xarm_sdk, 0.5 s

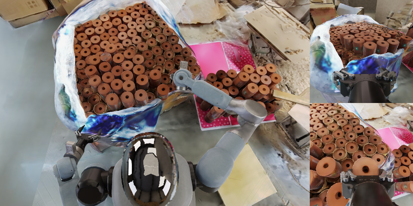R 598 -211 566, 48 -10 -87, -21 -98 0, 79. L 301 335 570, 79 -22 -58, -25 -97 2, 104. Camera 13 -11 1653, 36 -2 -93, -6 -100 0
right.set_servo_cartesian([597.8, -211.0, 565.7, -179.9, -29.5, -11.9])
right.set_gripper_position(647)
left.set_servo_cartesian([301.1, 334.7, 569.6, 177.7, -54.8, -12.6])
left.set_gripper_position(850)

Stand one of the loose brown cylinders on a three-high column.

right.set_servo_cartesian([581.8, -285.2, 587.8, -180.1, -30.1, -14.9])
right.set_gripper_position(311)
